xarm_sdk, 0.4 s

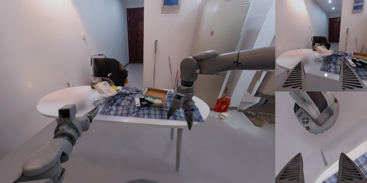R 357 -210 153, 0 0 -100, 69 73 0, 119. L 360 300 255, 97 15 -17, 15 -99 0, 119. Base. Camera -123 25 605, 89 0 -46, -1 -100 -1
right.set_servo_cartesian([357.3, -210.1, 152.6, -179.9, 0.0, 136.7])
right.set_gripper_position(840)
left.set_servo_cartesian([360.1, 300.3, 255.4, -179.8, -80.0, 8.3])
left.set_gripper_position(840)
base.move(0.0, 0.0, 0.0)

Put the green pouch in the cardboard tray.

right.set_servo_cartesian([357.5, -209.8, 152.9, -180.0, -0.1, 136.8])
left.set_servo_cartesian([360.0, 300.3, 255.6, -179.8, -80.0, 8.3])
base.move(19.0, -6.1, 1.0)
